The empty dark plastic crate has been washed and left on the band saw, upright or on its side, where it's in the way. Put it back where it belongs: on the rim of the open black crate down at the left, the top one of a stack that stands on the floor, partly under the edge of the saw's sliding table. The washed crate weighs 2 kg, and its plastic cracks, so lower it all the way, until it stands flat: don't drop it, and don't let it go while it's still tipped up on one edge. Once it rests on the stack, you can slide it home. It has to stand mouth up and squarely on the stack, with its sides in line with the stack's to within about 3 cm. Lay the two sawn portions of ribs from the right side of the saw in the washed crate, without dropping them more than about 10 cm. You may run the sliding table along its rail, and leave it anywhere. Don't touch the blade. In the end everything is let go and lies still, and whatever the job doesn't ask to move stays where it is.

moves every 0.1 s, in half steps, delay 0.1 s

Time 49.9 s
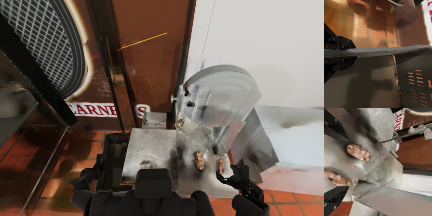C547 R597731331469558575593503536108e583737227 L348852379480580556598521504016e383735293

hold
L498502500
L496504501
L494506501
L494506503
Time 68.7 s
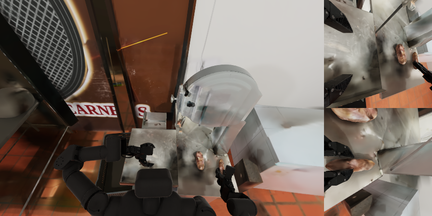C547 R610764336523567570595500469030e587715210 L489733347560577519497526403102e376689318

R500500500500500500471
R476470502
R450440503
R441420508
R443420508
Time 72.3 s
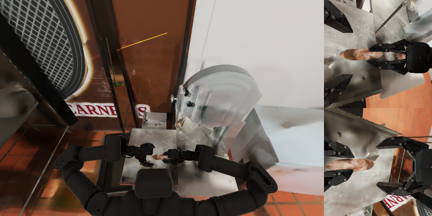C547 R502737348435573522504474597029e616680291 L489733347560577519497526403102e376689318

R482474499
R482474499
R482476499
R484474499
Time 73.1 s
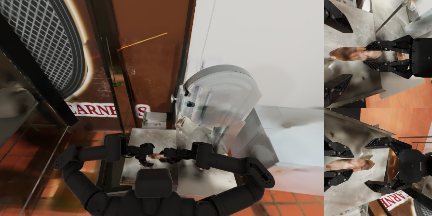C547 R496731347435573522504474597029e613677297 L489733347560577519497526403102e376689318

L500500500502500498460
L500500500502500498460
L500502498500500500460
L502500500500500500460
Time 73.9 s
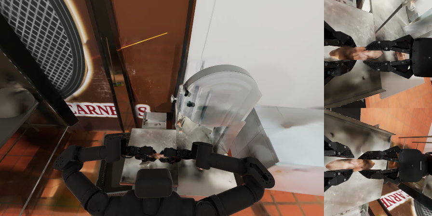C547 R497730347435573522504474597029e613677297 L489733347561577519497526403032e376689318

L500500500500500500469
L500500500500500500469
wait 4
R500500500500500500528
R500500500500500500528
R500500500500500500524
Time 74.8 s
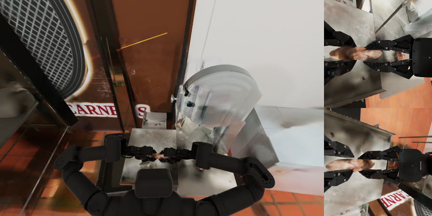C547 R496730347435573522504474596039e613677297 L489733347561577519497526403032e376689318

R500502500500500500510
hold
hold
hold
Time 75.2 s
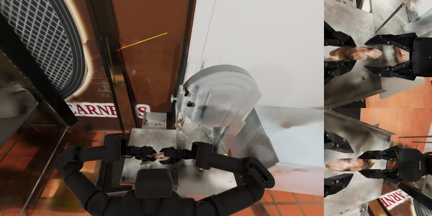C547 R496730347435572522504474596056e613677296 L489733347561577519497526403032e376689318

hold
R521480492500500498518
R540458487500500498518
R549440491502502500531
R549440489502502502523
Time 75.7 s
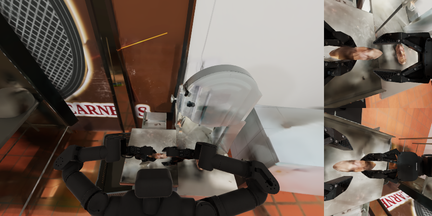C547 R501726344435573521503475597073e615676292 L489733347561577519497526403032e376689318

R530462497504502501515
R511486502504502499505
hold
hold
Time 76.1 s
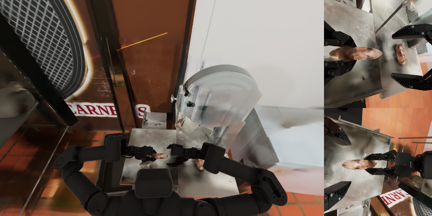C547 R506720343435573522504474596091e617675285 L489733347561577519497526403032e376689318

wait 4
L489506506496496501490e495500493
L459520521482482501490e479498475
L415538539464462500490e461494450
L374548555451444496490e448490426
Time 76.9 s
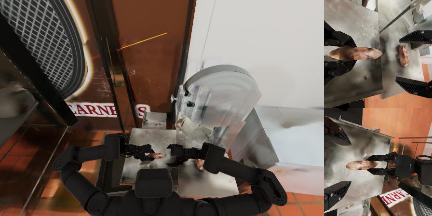C547 R506720343436573522504474596091e617675285 L483736349559579516505516401031e373689314

L342552558444430492490e441490405
L319548554442420484490e444488390
L305540546443414477490e451486383
L297530537451410474490e463484383
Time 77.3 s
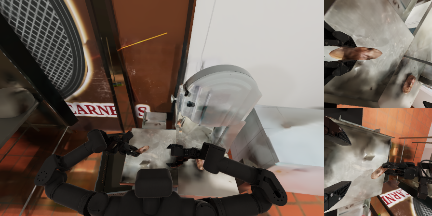C547 R506720343436573522504474596091e617675285 L446746360560579514557470423031e362686292

L302518529461414472490e474484387
L318510518473424474490e484488399
L355506507482440479490e492490422
L408506498490464488490e498494454
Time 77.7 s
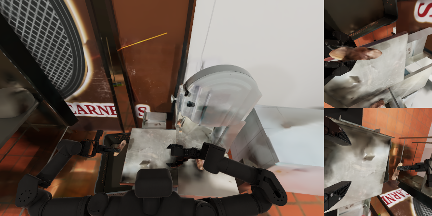C547 R506720343436573522504474596091e617675285 L411748365563572531578445470031e358683274

L463504496495486495490e499498482
L494500499
hold
hold
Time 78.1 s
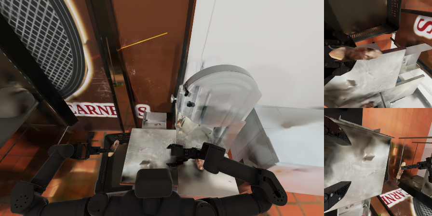C547 R506720343436573522504474596091e617675285 L406749364562571533578443476031e357683271

hold
L501506504e501500504
L495524519498494500490e501504516
L486554539496488501490e502512534
L481588552492486501490e505520554
L472622560489482504490e508530570
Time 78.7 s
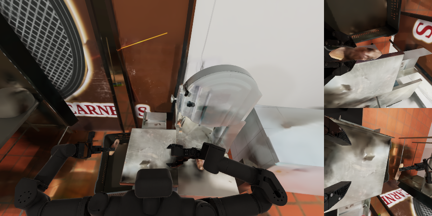C547 R506720343436573522504474596091e617675285 L405756370560571536580442481031e358685275

L464654561487478508490e515540576
L456692548484474513490e522556579
L452722527483474519490e532572578
L445742499482476525490e541586572
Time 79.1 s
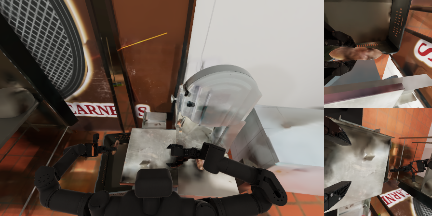C547 R506720343436573522504474596091e617675285 L397788384548578539585448499031e362694290

L440752470481478530490e552598564
L435752442482482536490e562608550
L439740417485488539490e571614532
L442718400487492541490e576614515
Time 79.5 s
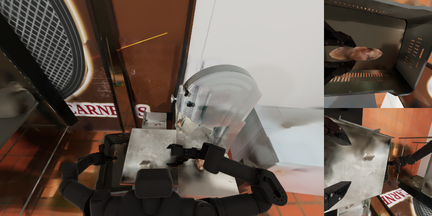C547 R506720343436573522504474596091e617675285 L385836380523590537594469516031e373714302

L450690391491498540490e581610498
L463658393494502538490e580602484
L474626399498506535490e578592472
L484596409500508533490e573578465
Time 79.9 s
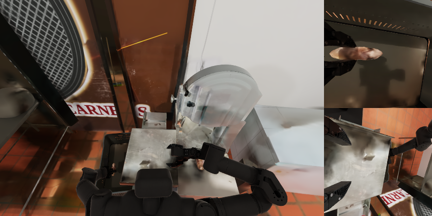C547 R506720343436573522504474596091e617675285 L376874360495594534598499518031e390736301

L494572422501510526490e565564464
L504552440503510520490e557550468
L503534457502508514490e542534472
L501518471501504508490e524518484
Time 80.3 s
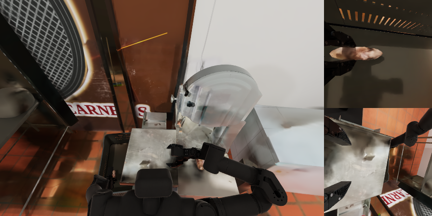C547 R506720343436573522504474596091e617675285 L376886348483591537598513512031e401747296

L496506489e507506493
L497502494
hold
hold
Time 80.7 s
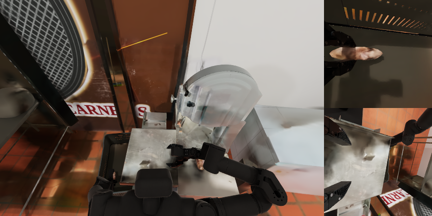C547 R506720343436573522504474596091e617675285 L376886347482591537598514512031e404749294

L497500496
L497500496
L496500499
hold
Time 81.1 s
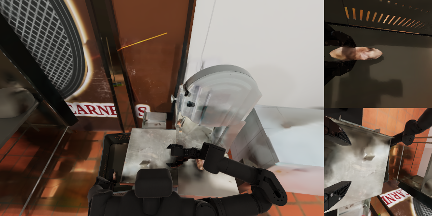C547 R506720343436573522504474596091e617675285 L375886347482591537598515512031e403749294

hold
L504502497
L504502497
hold
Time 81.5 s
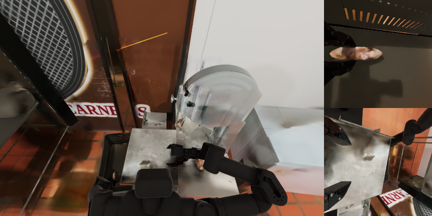C547 R506720343436573522504474596091e617675285 L375886346482591537598515512031e404749294

hold
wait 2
L500500500500500500530
L500500500500500500530
L500500500500500500526
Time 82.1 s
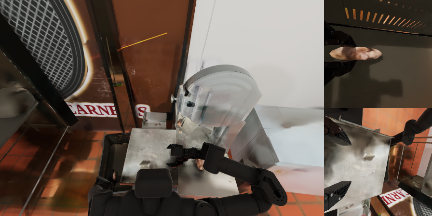C547 R506720343436573522504474596091e617675285 L376886346482591537598515512042e404749294

L500500500500500500511
hold
hold
hold
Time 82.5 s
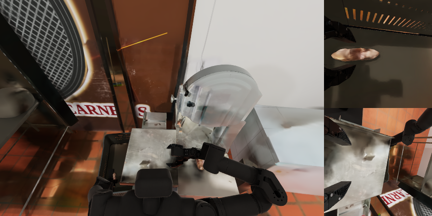C547 R506720343436573522504474596091e617675285 L376886346482591537598515512060e399746295

hold
L500472498
L503452495
L506414497
L522394498
L521382502501504496500
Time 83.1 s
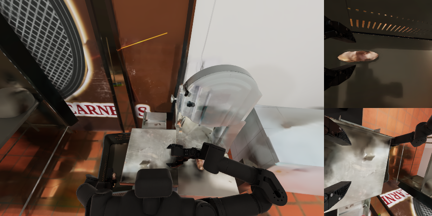C547 R506720343436573522504474596091e617675285 L376875344481591537598516512060e385735295

L522382512503506491506
L520384519504508489506
L517384529504510487511
L518384533504512485508
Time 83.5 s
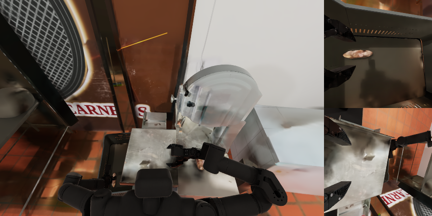C547 R506720343436573522504474596091e617675285 L380849346489592538599509506067e367713291

L519382541507512484512
L517380540507512484509
L517382538505512485513
L515380540506512487509
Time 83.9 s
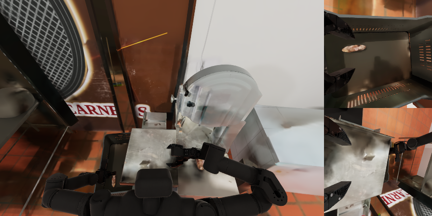C547 R506720343436573522504474596091e617675285 L383829351502592540600499498078e361700283

L519380539506512487513
L521380537505514485509
L522380535505514485511
L520380533506514487507
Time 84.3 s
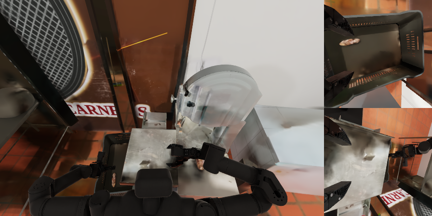C547 R506720343436573522504474596091e617675285 L388807356516590541599488488092e358690274

L524380530505514485507
L525380526504514485500
L528380523504514485505
L530380523504514485500
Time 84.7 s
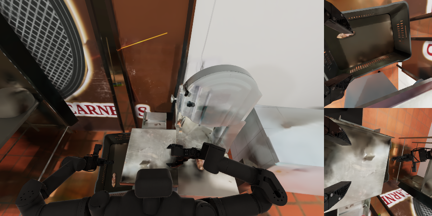C547 R506720343436573522504474596091e617675285 L394784360530587539595477478100e357684268

L530382519504516485505
L530380519504516487500
L528382520502514487505
L532380521502516486500
